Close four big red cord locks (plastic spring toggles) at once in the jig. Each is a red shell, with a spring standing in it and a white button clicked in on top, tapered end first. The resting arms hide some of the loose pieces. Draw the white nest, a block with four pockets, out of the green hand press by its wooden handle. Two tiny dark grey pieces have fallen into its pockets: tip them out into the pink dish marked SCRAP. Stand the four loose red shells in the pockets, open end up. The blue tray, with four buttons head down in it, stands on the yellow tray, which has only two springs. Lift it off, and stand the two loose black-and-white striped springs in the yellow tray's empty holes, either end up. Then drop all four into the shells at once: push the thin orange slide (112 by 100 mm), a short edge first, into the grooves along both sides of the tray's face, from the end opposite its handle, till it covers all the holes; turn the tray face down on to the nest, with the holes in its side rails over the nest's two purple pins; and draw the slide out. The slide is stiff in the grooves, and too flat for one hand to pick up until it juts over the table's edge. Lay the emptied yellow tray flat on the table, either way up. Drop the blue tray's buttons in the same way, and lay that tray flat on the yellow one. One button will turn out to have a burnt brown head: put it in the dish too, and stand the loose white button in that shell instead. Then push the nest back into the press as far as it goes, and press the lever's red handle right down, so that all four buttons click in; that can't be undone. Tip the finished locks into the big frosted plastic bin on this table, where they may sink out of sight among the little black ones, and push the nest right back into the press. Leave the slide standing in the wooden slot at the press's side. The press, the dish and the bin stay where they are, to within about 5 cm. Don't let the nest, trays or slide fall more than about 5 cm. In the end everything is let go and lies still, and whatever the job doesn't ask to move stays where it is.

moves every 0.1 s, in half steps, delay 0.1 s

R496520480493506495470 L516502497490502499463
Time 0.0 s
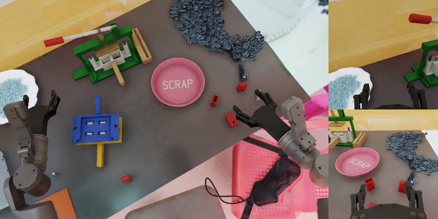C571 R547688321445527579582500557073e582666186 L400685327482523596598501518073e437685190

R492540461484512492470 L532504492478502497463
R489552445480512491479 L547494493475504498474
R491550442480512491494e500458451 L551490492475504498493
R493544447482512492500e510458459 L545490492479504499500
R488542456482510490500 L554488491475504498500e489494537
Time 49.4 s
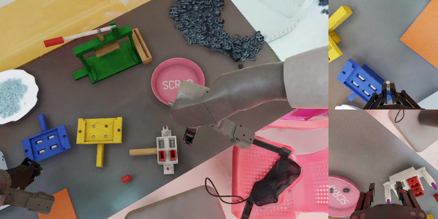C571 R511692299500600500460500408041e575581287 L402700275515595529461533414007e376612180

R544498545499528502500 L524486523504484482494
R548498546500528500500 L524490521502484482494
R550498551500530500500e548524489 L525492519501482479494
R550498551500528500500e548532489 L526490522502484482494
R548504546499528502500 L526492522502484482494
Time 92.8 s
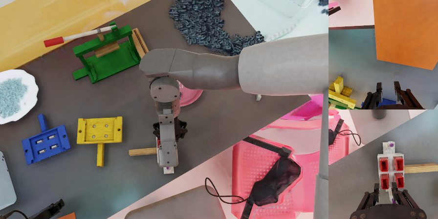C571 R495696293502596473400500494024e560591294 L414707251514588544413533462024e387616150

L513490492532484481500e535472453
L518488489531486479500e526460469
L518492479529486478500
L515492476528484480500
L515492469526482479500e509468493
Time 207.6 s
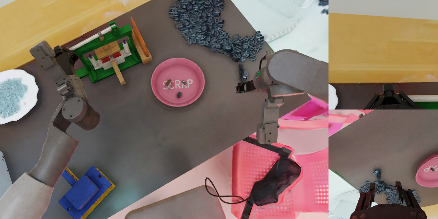C571 R549684326499596528400501493039e614601265 L413677360457523588588486546000e407656230

L510524495
L510520495
L510520495
L510520495
L508518494
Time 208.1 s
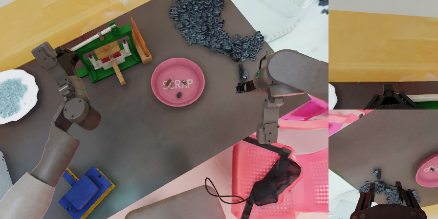C571 R549684326499596528400501493039e614601265 L413678360457523588588486546000e407656230

L508518494
L506514496
L506514496
L506514496
L505510498
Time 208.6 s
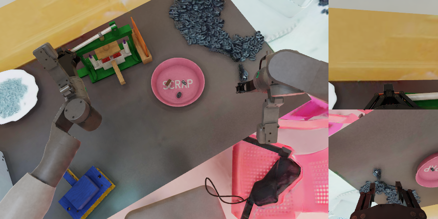C571 R549684326499596528400501493039e614601265 L414679360458523588588486546000e407656230

L503508499
L503504499
L503504499
L503504499
L503504499
L503504499
L503504499
L503504499
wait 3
L498478499
L494452498500504500500
L493422502
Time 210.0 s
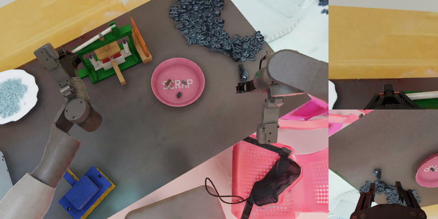C571 R549684326499596528400501493039e614601265 L414678359459526588588487545000e406655230

L490406503
L495398507
L499398508
L501418509e506490515
L501438509e511498512
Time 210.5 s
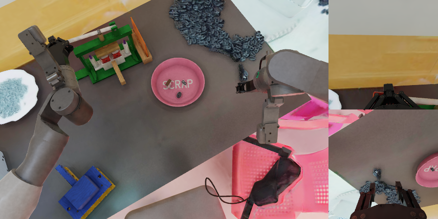C571 R549684326499596528400501493039e614601265 L415661360460526588589487544000e404651231

L496468505
L493478502
L491482501
L493482502
L490484503
L490484503
L490482503
L491482501
L491484501
L490482503
L490482503
L490484503
L490484503
L500478481
L511472462
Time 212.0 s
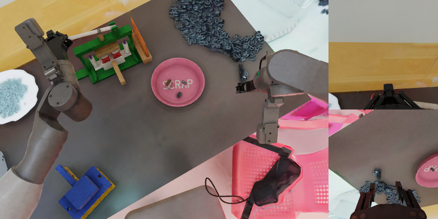C571 R549684326499596528400501493039e614601265 L416657359460525588589487544000e405652232

L530494464498498499536
L543516475494498500536
L539518484494500500528
L537526492496502501509e529526502
L537536496496500501500e537532502
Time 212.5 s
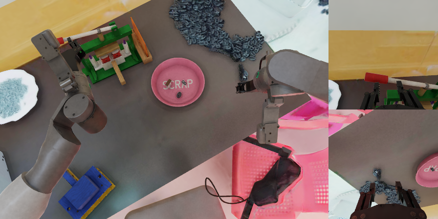C571 R549684326499596528400501493039e614601265 L426661352460530587589490544035e408655231

L543550498492500497500
L538548500494498500500
L536548500495498502500
L538550500495500502500
L518526502e531524496
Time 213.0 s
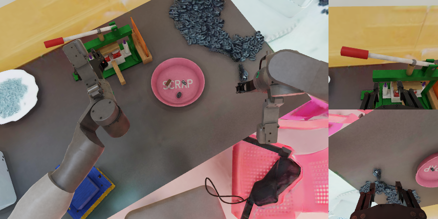C571 R549684326499596528400501493039e614601265 L437675351461536585589493544035e415661232

L516526503499500502500e534526495
L523542502496498499500
L534556501494500500500
L516528503
L509524505499498502500
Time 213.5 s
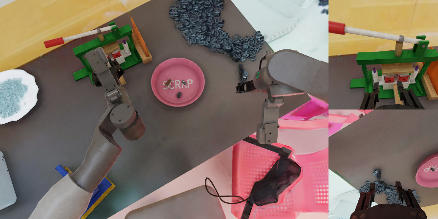C571 R549684326499596528400501493039e614601265 L446688351463541583590496542035e424666232

L511524506499498502500e528512499
L518530504499500504500e528514497
L509526503499500502500
L504518506
L502510507500498500500
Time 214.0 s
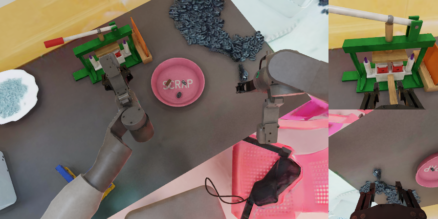C571 R549684326499596528400501493039e614601265 L450695351463542583591498542035e429668232

L498502506
L496500505
L496502505501498503500
L498504506
L498504506501500503500
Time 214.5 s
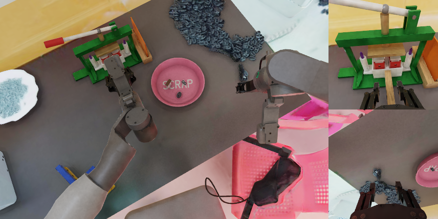C571 R549684326499596528400501493039e614601265 L452699351462543582591500542035e430668232

L498502506
L494498504
L492492506
L490490505
L490490505
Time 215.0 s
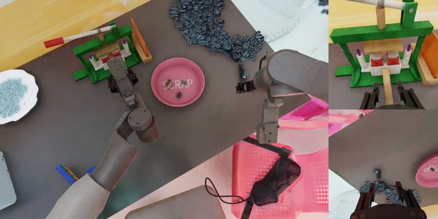C571 R549684326499596528400501493039e614601265 L453701351463543582591500541035e431668233

L492488506
L492488506
L490488505
L490488505
L489488507
L489488507
L490488505
L490488505
L490488505
L483494518
L478500528502496501500
L479498523
L485498518
L487504519
L488506517
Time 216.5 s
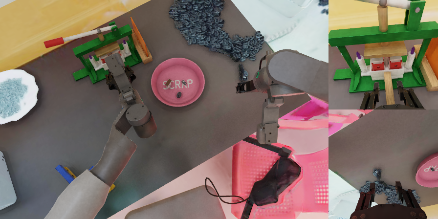C571 R549684326499596528400501493039e614601265 L450703355462543582591500542035e432667234

L488504515
L489500513
L489500513
L490500516
L491500514e497486514
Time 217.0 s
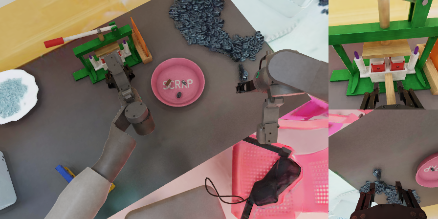C571 R549684326499596528400501493039e614601265 L449706358462543582591500542035e433666236

L492494510504498501465e494488513
L491490507503498503465
L492492504502498501477
L492492504502498501486
L492492504502500501486
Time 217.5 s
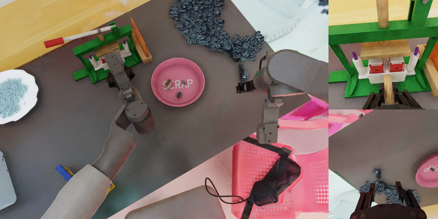C571 R549684326499596528400501493039e614601265 L449706358462543582591500542015e433665237

L492492504502500501486
L492492504
L492492504
L492492504
L492494504
L494494504
L494494504
L494494504
L494494504
L494494504
L495494502
L497494503
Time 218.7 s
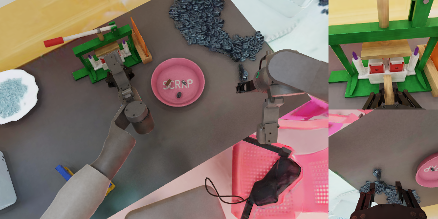C571 R549684326499596528400501493039e614601265 L448706359462542582591500542015e432665236

L497494501
L497494501
L497494501
L497496501
L497496501
L499496502
L499496502
L499496502
L499496502
L499496502
L510492476
L523488453
L525492433498498499490
L526492424499498502490
L520488424501498503490
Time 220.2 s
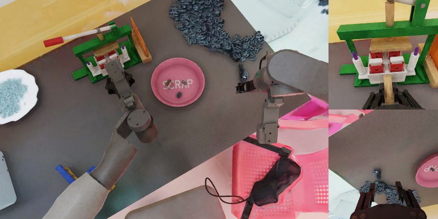C571 R549684326499596528400501493039e614601265 L449702350458541581589501545015e430668232

L516492453
L493482466503496503490e500522468
L467482461504488508490e503526461
L455482453504484506490
L474492466501492503490
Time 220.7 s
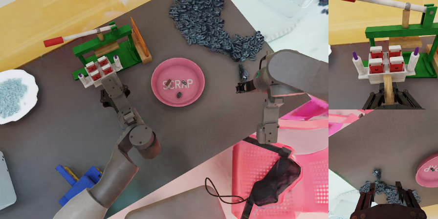C571 R549684326499596528400501493039e614601265 L443695337448534579584504554015e428673224

L473486469502492505490
L462478463504486508490e516526461
L452476460506484508490e524530455
L473496467499490502490
L470492471500490506490
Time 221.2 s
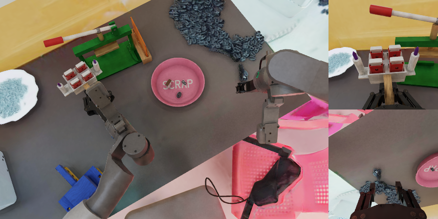C571 R549684326499596528400501493039e614601265 L432689330437526573577507563015e429677217

L461480467501486509490e523522464
L451480460501484509490e530524457
L472494471499490502490
L469492472498492506490
L461480467499490510490e515512469
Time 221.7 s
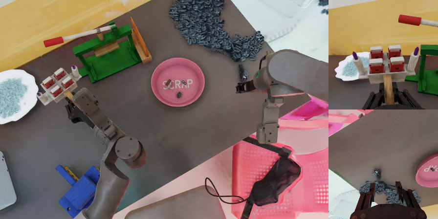C571 R549684326499596528400501493039e614601265 L422682323427519566569512572015e432680210

L448476461500486513490e516514465
L469494472498492506490
L469492472495494507490
L457482466494492511490e512510470
L446476460495490513490e519512464
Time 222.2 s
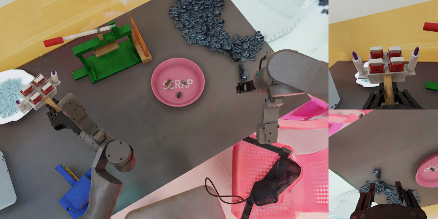C571 R549684326499596528400501493039e614601265 L410676316420511559560518578015e432682206

L468496470496492505490
L467492472494494506490
L459482467492496510490
L447476458492494512490e509508461
L466488471493496508490e530510468
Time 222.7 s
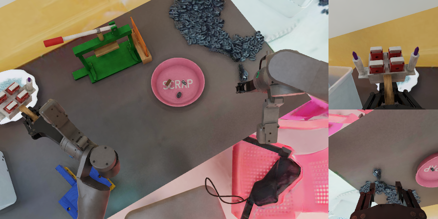C571 R549684326499596528400501493039e614601265 L397668307415502553551529581015e432683199

L467498467492496504490
L460490463491498507490
L447478456490498511490e493502459
L466488471491500507490e511504468
L468494465490498505490
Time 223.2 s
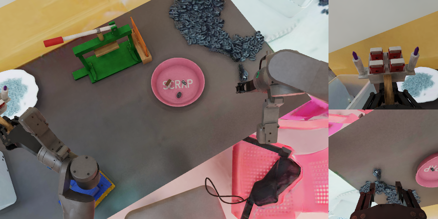C571 R549684326499596528400501493039e614601265 L386664299413499550546538580015e431684190

L461488461487502506490
L449480453488502511490
L467488467492502506490e483494462
L469492466490502505490e482492460
L461490459487504506490
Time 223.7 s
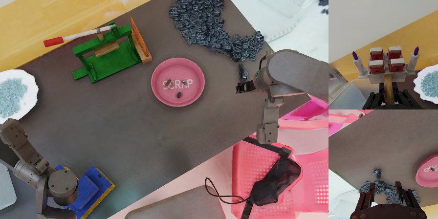C571 R549684326499596528400501493039e614601265 L376660291414498551544548576015e425681181

L451484451486506510490
L468490464490504505490
L471492462488506504490
L464492456486510504490
L454486444485510507490
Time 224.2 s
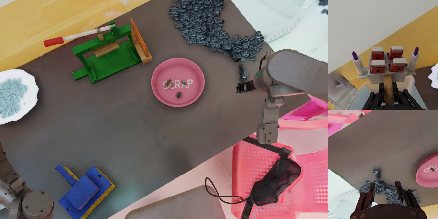C571 R549684326499596528400501493039e614601265 L366656282416497555544557570015e417675169

L471492462490508505490
L471498460490508505490
L466502452487512506490
L456498438485514507490
L471502456488510504490
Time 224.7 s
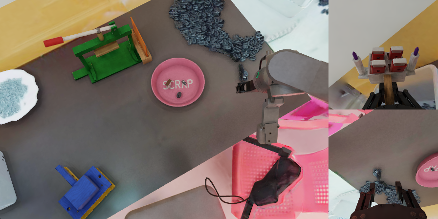C571 R549684326499596528400501493039e614601265 L355652269423497564546567559015e411660149

L471502454487510506490
L469504449488516504490
L457502434485514507490e539434425
L467508448488508504490
L468508446490510505490
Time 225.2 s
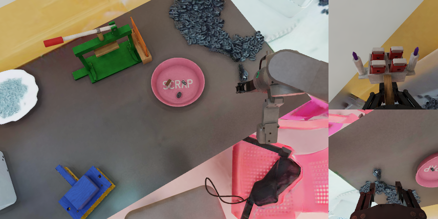C571 R549684326499596528400501493039e614601265 L348650259431498572548574548015e414646134

L467506444490516505490
L453506427487514508490
L467508448492508506490
L470508447490510509490
L475508443487518514490
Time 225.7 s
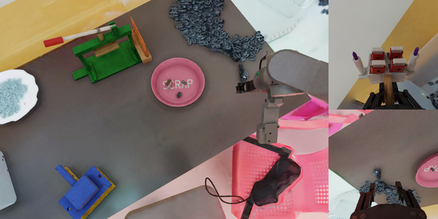C571 R549684326499596528400501493039e614601265 L341650247443498582547581535015e422637125

L468510438487514512490
L483512456485508518490e522500491
L498510468482508528490e525512494
L499506478481504530490
L494504487481498531490
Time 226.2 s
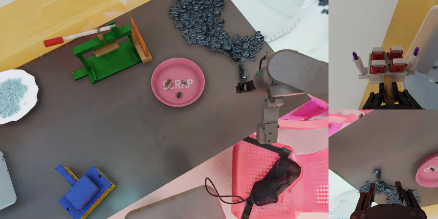C571 R549684326499596528400501493039e614601265 L337651237452500588530594517015e426635123

L496504494483498532490
L497506497483500530490e506512502
L497506497481500531490e508514503
L497500497483498532490
L499492497483498532490
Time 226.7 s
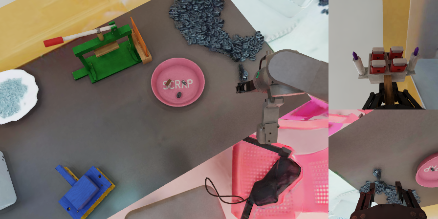C571 R549684326499596528400501493039e614601265 L337651237452500588501600501015e426637123

L501490498483498532490
L502488501483498532490
L504488501483500532490e506502500
L506488502483500532490e509506499
L504488499483498532490
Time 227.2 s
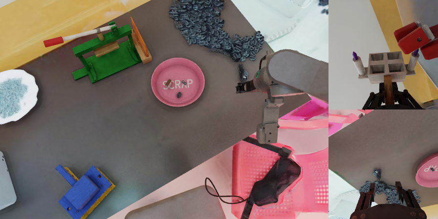C571 R549684326499596528400501493039e614601265 L337649237451500587467593481015e426636123

L506488500483498532490
L506490500483500532490
L508492503483500532490
L508492503481500531490e506506500
L511492504481500531490e510510501
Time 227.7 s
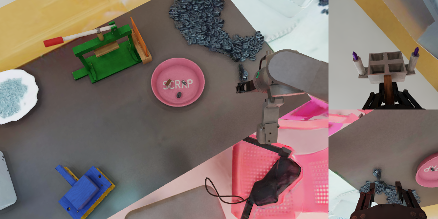C571 R549684326499596528400501493039e614601265 L338646237451500587443575468015e427634122

L508488503484498533490
L507492505486498529490
L508496503488500523490
L506500502494500511490
Le506508500
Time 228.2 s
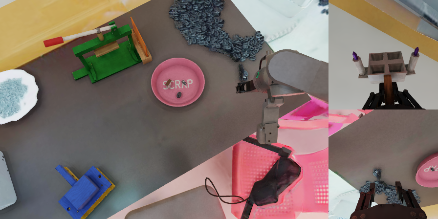C571 R549684326499596528400501493039e614601265 L340644238451500587426552459015e428635122

Le506510502
hold
hold
hold
hold
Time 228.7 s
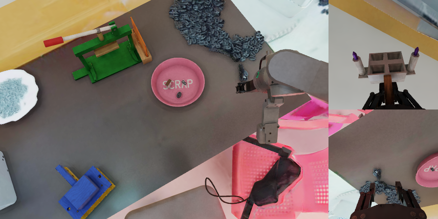C571 R549684326499596528400501493039e614601265 L340644239451500587426553458015e428636123

hold
hold
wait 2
L509500511503508491490
L515500524508516482490
L522498541510518476490
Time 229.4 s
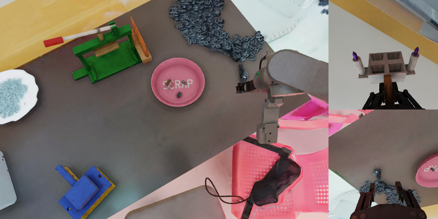C571 R549684326499596528400501493039e614601265 L342645240454500589427558463015e427636123

L525498551510518470490
L534498560509518467490
L535498563509516467490
L543500566509516467490
L545502564507514467490
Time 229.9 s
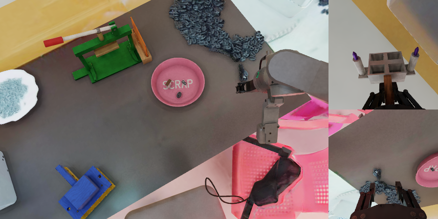C571 R549684326499596528400501493039e614601265 L350645255470504595446581479015e419637127

L530500542505508479490e482516515
L532500543505508479490e484516516
L537502551504508470490
L536500544503508478490
L538500543503506480490
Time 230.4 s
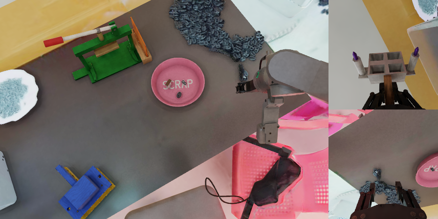C571 R549684326499596528400501493039e614601265 L359646266477507597465593486015e413640131

L542506550504504472490
L540500543503506478490
L540504543502506477490
L544508549502502471490
L542504542503504478490
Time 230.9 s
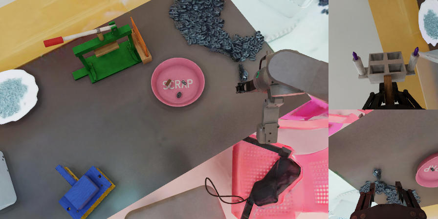C571 R549684326499596528400501493039e614601265 L368649277481511598489599487015e407641136

L542506542502502477490
L547512548502500471490
L549506542502502475490
L545508541502500477490
L549512547501498473490
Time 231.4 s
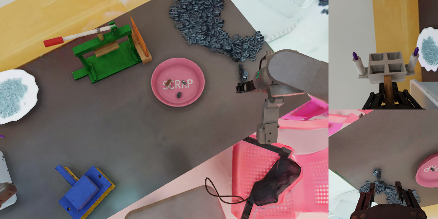C571 R549684326499596528400501493039e614601265 L377652286483513598509599488015e402643142

L549510540502500477490e481522536
L548508540502500477490e485526537
L551512543502496471490
L548508540502498477490
L549508540503496478490
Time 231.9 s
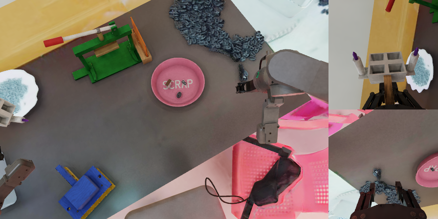C571 R549684326499596528400501493039e614601265 L388657296483518597533594488015e397648151

L551514543503492473490
L552512539502496475490
L552510539504496476490
L551516541503492473490
L546516537502494475490
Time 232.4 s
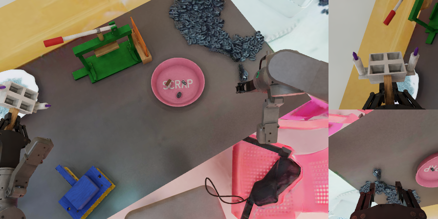C571 R549684326499596528400501493039e614601265 L401663306481523595556582492015e399660165

L548514538504492476490
L549522540503488473490
L549520536502492477490
L547518535503490478490
L548524538502488475490
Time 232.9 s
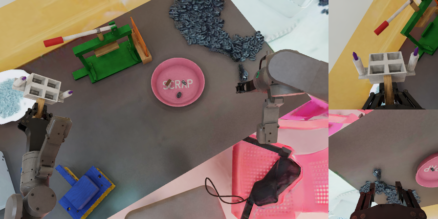C571 R549684326499596528400501493039e614601265 L412669314477526594573568499015e411674178

L549526536502490475490
L545524535503490478490
L549528536502488475490
L548528533502488477490
L547528535503488478490
